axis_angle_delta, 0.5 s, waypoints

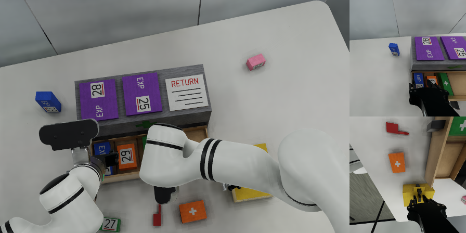R 298 -142 62, -3 -50 -86, 100 -7 0, 26. L 397 156 68, 43 -3 -90, -7 -100 0, 46. Camera 164 37 900, 33 -7 -94, -22 -98 0

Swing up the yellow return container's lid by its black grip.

right position: -0.1 0.0 -0.2; rotation: 0.79 0.30 -0.53 0.4; gripper: 0.4
left position: 0.0 0.0 0.0; gripper: 4.7
